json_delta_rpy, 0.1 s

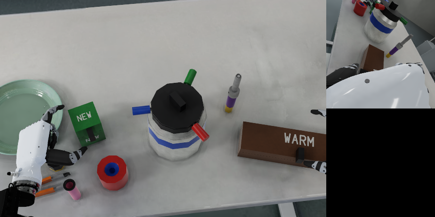R 391 -266 120, 42 80 -42, 83 -15 54, 95, tips -28 93 193, -25 203 201, -38 125 157, -59 130 148, -79 136 140. L 480 231 65, 49 -73 -47, 87 39 31, 93, tips 8 87 193, 4 212 193, 23 127 151, 45 133 145, 66 138 140. Camera 82 64 888, 47 -4 -88, -8 -100 0

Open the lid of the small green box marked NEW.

{"right": {"position": {"x": -0.6, "y": 0.3, "z": -5.6}, "rotation": {"roll": 0.2, "pitch": 0.1, "yaw": -0.1}}, "left": {"position": {"x": 2.3, "y": -4.3, "z": -1.0}, "rotation": {"roll": -0.1, "pitch": 0.1, "yaw": -0.1}}}
